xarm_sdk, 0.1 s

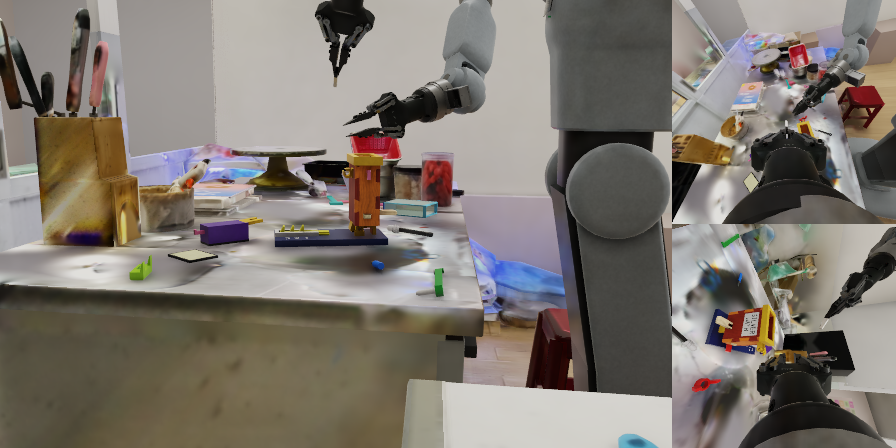R 437 -96 201, 73 64 -25, 26 9 96, 19. L 442 23 306, 23 -63 -74, -97 -11 -21, 5. Camera 256 1110 236, 17 -97 -18, -99 -17 0
right.set_servo_cartesian([437.3, -95.7, 201.5, 104.6, -5.9, 129.6])
right.set_gripper_position(161)
left.set_servo_cartesian([442.4, 23.1, 306.0, -164.0, -39.7, -94.2])
left.set_gripper_position(44)

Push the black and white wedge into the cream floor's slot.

right.set_servo_cartesian([430.2, -111.2, 169.6, 107.4, -3.4, 130.5])
right.set_gripper_position(165)
left.set_servo_cartesian([419.4, 19.8, 305.6, -160.3, -35.6, -99.9])
left.set_gripper_position(0)
